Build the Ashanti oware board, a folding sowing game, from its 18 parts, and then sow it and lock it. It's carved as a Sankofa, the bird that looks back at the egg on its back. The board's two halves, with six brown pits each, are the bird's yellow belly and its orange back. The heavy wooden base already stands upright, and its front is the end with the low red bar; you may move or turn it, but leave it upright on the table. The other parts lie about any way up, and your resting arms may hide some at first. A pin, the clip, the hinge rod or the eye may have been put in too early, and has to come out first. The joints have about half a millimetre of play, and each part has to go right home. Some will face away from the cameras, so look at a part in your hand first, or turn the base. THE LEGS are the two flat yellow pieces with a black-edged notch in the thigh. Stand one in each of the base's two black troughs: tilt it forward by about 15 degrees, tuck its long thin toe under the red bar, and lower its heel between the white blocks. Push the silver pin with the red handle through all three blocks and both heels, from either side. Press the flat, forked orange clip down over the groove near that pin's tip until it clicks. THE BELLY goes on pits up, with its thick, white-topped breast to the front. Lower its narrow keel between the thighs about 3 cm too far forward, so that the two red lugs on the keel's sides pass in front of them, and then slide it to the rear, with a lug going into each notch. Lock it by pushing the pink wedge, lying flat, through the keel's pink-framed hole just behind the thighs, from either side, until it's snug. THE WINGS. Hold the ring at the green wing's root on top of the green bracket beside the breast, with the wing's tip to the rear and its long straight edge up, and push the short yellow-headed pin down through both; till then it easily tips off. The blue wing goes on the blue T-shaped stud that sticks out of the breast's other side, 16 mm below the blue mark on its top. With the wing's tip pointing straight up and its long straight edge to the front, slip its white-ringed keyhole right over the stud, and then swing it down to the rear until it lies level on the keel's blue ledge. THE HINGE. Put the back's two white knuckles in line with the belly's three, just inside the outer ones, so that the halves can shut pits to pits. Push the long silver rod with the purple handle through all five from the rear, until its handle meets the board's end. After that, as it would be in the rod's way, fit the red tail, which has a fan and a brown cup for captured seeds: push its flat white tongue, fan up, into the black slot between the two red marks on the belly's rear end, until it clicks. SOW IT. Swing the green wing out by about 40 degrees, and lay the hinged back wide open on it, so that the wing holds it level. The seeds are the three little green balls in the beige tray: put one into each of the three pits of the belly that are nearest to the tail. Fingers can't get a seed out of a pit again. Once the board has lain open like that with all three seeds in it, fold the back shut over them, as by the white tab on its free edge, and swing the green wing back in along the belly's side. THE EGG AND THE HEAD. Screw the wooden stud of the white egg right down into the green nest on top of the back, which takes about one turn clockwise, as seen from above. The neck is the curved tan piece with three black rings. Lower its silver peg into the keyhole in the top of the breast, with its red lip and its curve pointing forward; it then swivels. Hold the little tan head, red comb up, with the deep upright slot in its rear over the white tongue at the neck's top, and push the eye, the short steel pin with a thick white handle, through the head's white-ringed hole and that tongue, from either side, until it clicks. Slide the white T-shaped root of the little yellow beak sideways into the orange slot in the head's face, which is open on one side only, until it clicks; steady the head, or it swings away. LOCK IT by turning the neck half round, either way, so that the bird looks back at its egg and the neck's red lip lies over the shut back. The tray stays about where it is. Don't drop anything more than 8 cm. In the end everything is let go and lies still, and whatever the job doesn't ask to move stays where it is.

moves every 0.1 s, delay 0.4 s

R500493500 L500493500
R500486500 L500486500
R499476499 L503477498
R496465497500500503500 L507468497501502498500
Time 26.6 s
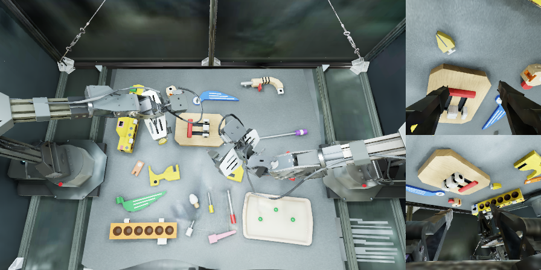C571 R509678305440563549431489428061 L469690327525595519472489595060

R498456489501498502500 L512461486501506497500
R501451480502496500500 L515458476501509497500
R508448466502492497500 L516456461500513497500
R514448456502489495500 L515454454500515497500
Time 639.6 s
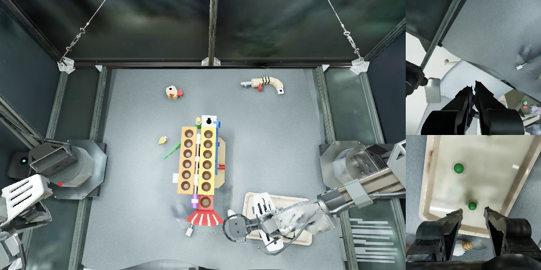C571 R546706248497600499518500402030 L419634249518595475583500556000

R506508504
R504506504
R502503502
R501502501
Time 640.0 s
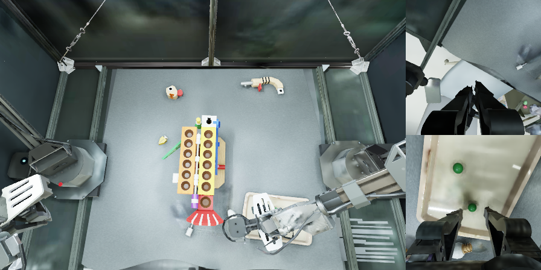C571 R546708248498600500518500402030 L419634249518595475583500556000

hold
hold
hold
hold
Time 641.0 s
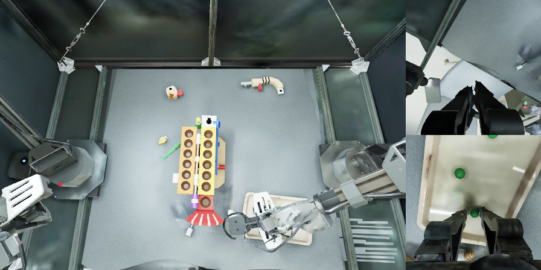C571 R547709249499600500517500401012 L419634249518595475583500556000

R500495500
R500491500
R500486499
R497481499
R496479498
R495479497
R494484497
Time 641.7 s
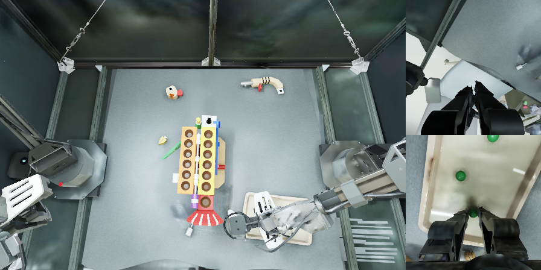C571 R548708249501600501517501401012 L419634249518595475583500556000

R494490497
R494493498
R494494497
R494494497
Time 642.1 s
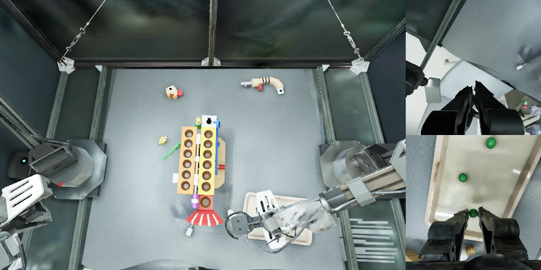C571 R549703250501600501517501401012 L419634249518595475583500556000

R494493497
R496495498
R498497499
R498498499
hold
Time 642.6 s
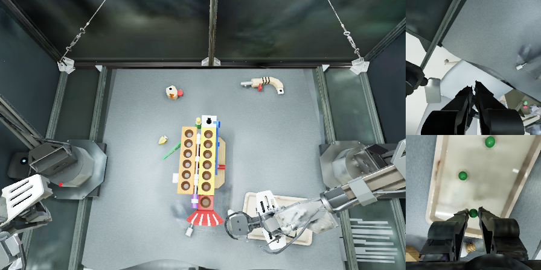C571 R548702249500600500517500401012 L419634249518595475583500556000

hold
hold
hold
R499494500
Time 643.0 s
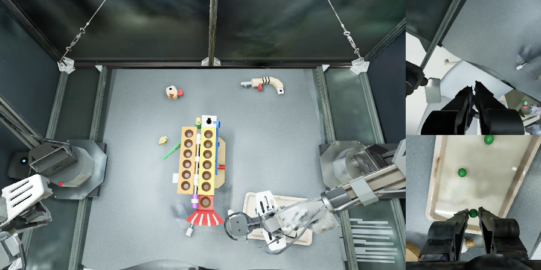C571 R547701249499600500517500401012 L419634249518595475583500556000

R498488499
R493480499
R490474500
R483467502499501502490
R479462503
R472457505499501503490
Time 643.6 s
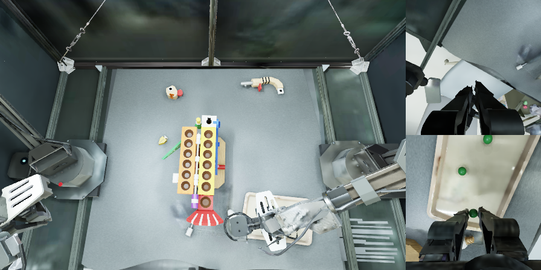C571 R546698248499600500517500401012 L419634249518595475583500556000

R467454507499500504490
R462455511498500505490
R460457515498501505490
R459463519499501505490
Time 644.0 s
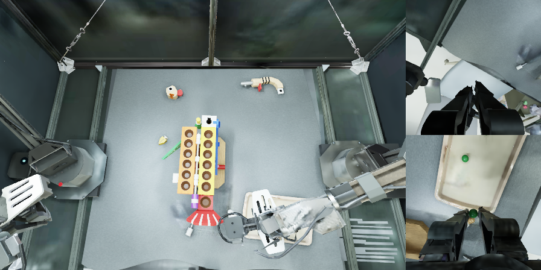C571 R539685249497600499517499401012 L419634249518595475583500556000

R457466522500501506490
R461475523500501506490
R464481523500501505490
R470487521500501504490
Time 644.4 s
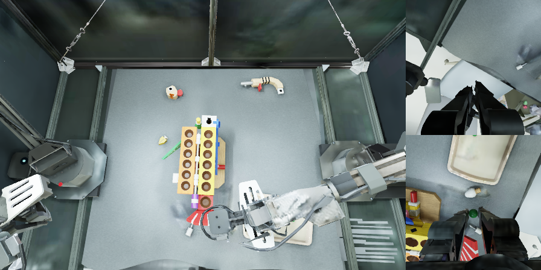C571 R526668253489599496517498402012 L419634249518595475583500556000

R470495522500500504490
R469500525500500505490
R476503519500501504490
R480511517500501504490
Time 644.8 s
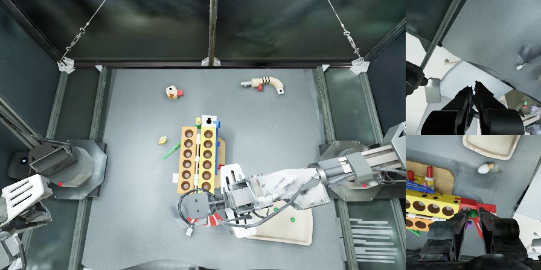C571 R513660261482598496517499401012 L419634249518595475583500556000

R483520514500501503490
R488519509
R495522507
R500525505501500500490
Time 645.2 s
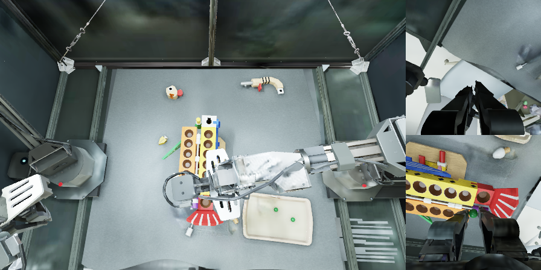C571 R505660269477597496517500401012 L419634249518595475583500556000

R501522503
R501519502
R501517501
R502515501
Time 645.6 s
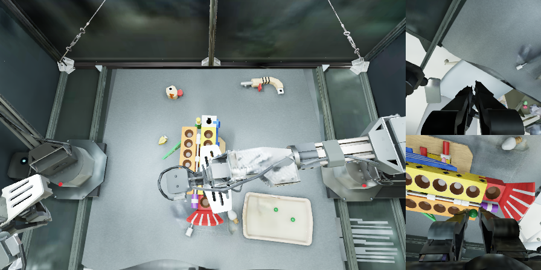C571 R502666271474596496516501401012 L419634249518595475583500556000

R502515501
R502515501
R501515501
R502516501
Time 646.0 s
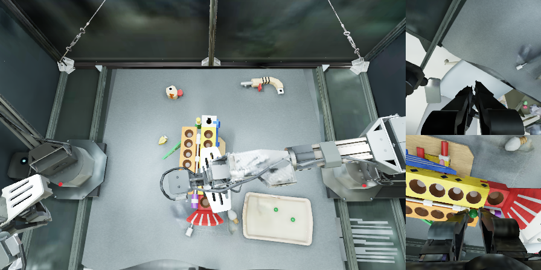C571 R502669271473596496516501401012 L419634249518595475583500556000

R502516501
R502515501
R502513501
R502510501
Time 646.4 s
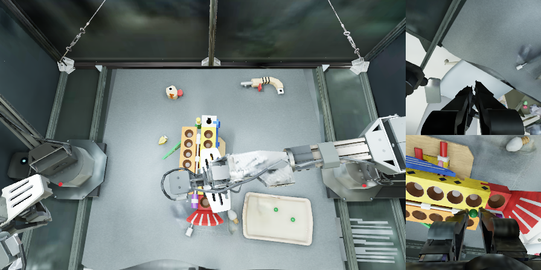C571 R501672271473596496516501401012 L419634249518595475583500556000

R502508501
R502508501
R502508501
R502507501
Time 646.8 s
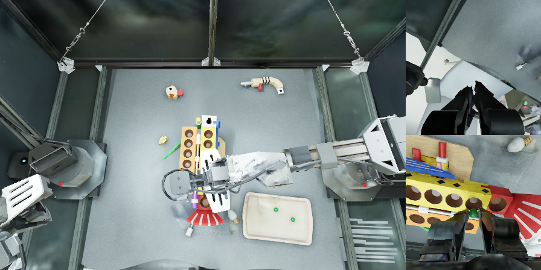C571 R502673271473596496516501401012 L419634249518595475583500556000

R501506501
R501503500
hold
hold
hold
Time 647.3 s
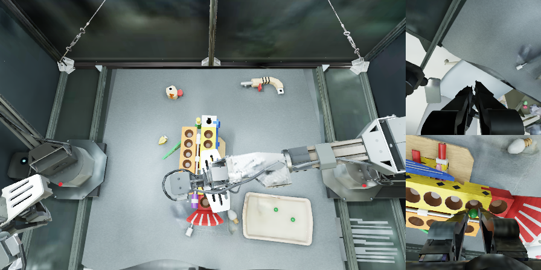C571 R502675271474597497516501401012 L419634249518595475583500556000

R500501500500500500514
R500501500500500500514
R500500500500500500511
hold
hold
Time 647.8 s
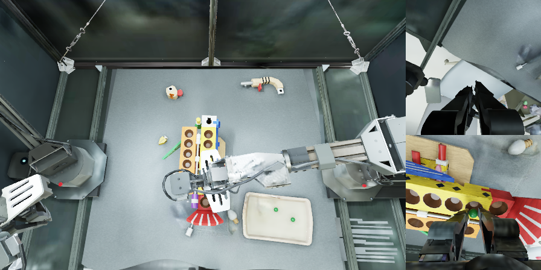C571 R502675272474597497516501401014 L419634249518595475583500556000

hold
hold
R500495500
R500489500
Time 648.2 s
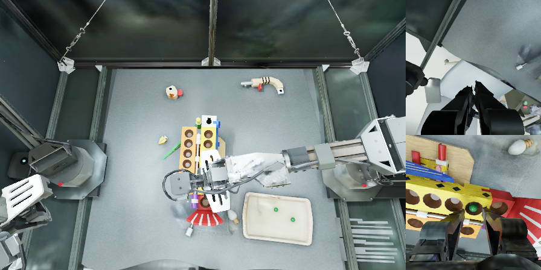C571 R502675272474597497516501401024 L419634249518595475583500556000

R499483500
R498476500
R497479500
R497484500
R497487500
R497488500
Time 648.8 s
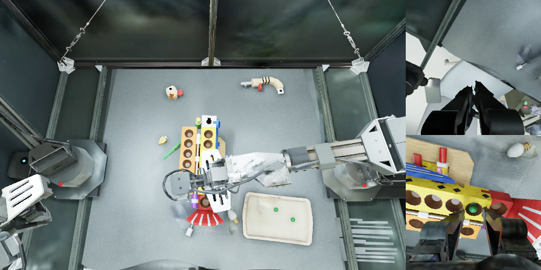C571 R503673272477597497516501401024 L419634249518595475583500556000

R497488500
R497488500
R497491500
R498494500
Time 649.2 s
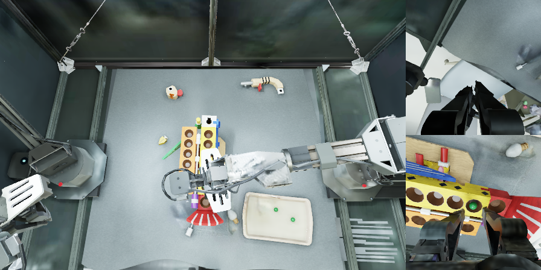C571 R503672272477597497516501401024 L419634249518595475583500556000

R499497500
hold
hold
hold
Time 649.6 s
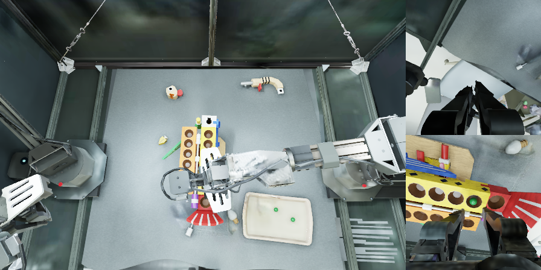C571 R502670272475597497516501401024 L419634249518595475583500556000

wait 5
R503495499500500499507
R505488497500500499507
R514487491500498496500
R522488487500497494500
R517493487500497495500
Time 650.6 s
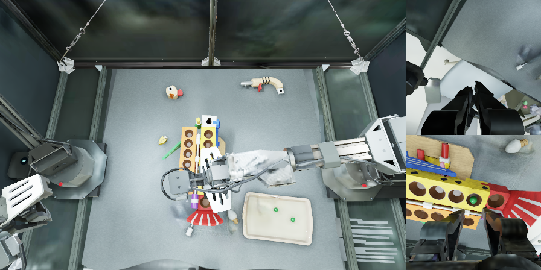C571 R502669272475597497517501401027 L419634249518595475583500556000

R518499485500497495500
R518504486501497495500
R519504487501497495500
R515507490501498495500
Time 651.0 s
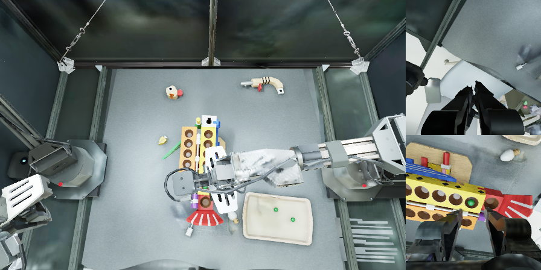C571 R508664269480598497519501402030 L419634249518595475583500556000

R513508492501499495500
R512509493500499496500
R513508493500499496500
R513507493500499496500
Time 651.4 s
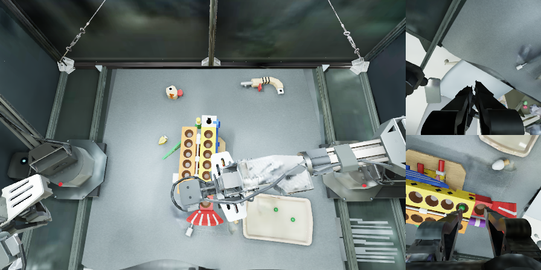C571 R512664266483598497522501402030 L419634249518595475583500556000

R510507494501499496500
R510508494501499496500
R511509493501499496500
R510509494500499496500
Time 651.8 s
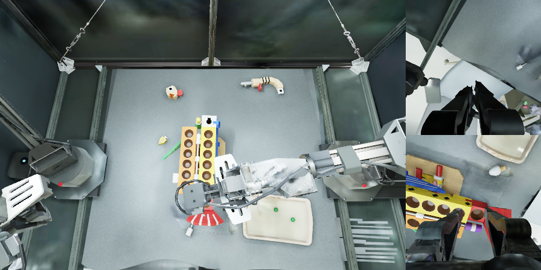C571 R514664265486599497523500403030 L419634249518595475583500556000

R508507495
R506507496
R505506497
R505506497
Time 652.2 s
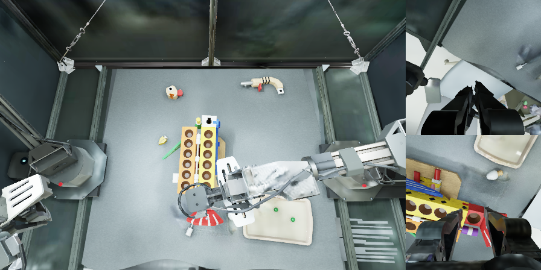C571 R516665264488599497524500403030 L419634249518595475583500556000

R505506497
R503505497
R502504498
R501502499
